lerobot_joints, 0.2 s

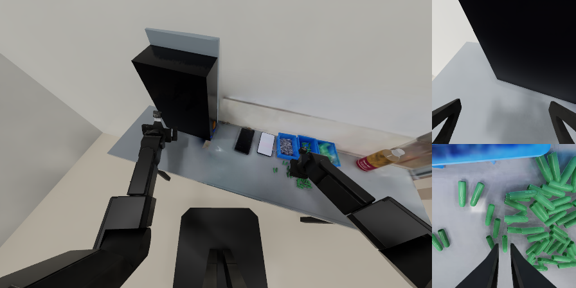R joints -3 36 26 -83 -47 -33 69, 416 -354 23, 0 0 -100, -30 -95 0, 13. L joints 6 -9 1 86 -1 1 -34, 608 288 146, 84 13 -53, 4 -98 -18, 99. Torso joints 0. Base. Camera 219 27 655, 51 0 -86, 0 -100 0
{"right_j1.pos": -3.2, "right_j2.pos": 36.1, "right_j3.pos": 26.1, "right_j4.pos": -83.5, "right_j5.pos": -47.1, "right_j6.pos": -33.1, "right_j7.pos": 69.2, "right_grip.pos": 13, "left_j1.pos": 5.8, "left_j2.pos": -9.3, "left_j3.pos": 0.6, "left_j4.pos": 85.6, "left_j5.pos": -1.1, "left_j6.pos": 0.9, "left_j7.pos": -34.0, "left_grip.pos": 99, "t1.pos": 0.0, "forward.pos": 0.0, "left.pos": 0.0, "turn_left.pos": 0.0}

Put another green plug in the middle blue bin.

{"right_j1.pos": -3.2, "right_j2.pos": 36.1, "right_j3.pos": 26.1, "right_j4.pos": -82.2, "right_j5.pos": -47.3, "right_j6.pos": -31.3, "right_j7.pos": 68.3, "right_grip.pos": 13, "left_j1.pos": 5.8, "left_j2.pos": -9.3, "left_j3.pos": 0.6, "left_j4.pos": 85.6, "left_j5.pos": -1.1, "left_j6.pos": 0.9, "left_j7.pos": -34.0, "left_grip.pos": 99, "t1.pos": 0.0, "forward.pos": 0.0, "left.pos": 0.0, "turn_left.pos": 0.0}
